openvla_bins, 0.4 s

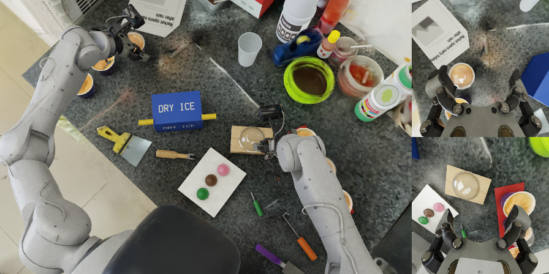R 210 14 1096, -9 -11 99, 97 -22 7, 119. L -206 -306 1157, 56 -25 79, 62 76 -19, 120. Camera 1174, 0 -26 -97

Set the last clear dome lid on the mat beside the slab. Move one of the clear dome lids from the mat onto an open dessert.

157 142 115 128 131 139 255 156 151 122 123 121 134 254
